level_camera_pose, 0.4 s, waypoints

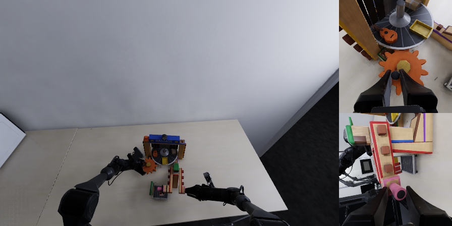R 120 828 222, -89 41 17, 40 91 -9, 30. L -143 875 399, 49 76 43, 67 -1 -74, 15. Camera 971, 2 72 69, 100 -2 0
R530707306411541517540591491030 L464719350549576543567499426015

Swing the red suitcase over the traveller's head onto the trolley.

R531711308412545514546589503031 L465719349548576543567499426011
